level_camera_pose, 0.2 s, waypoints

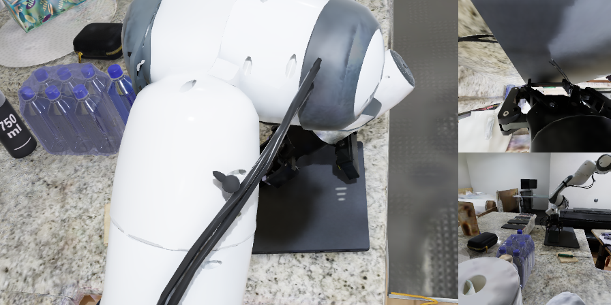R -122 748 702, -78 61 11, -13 1 -99, 80. Camera 789, -17 69 70, 97 24 0
R470687425422561511487501401080

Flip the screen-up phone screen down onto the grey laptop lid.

R470689424423564510487500401041
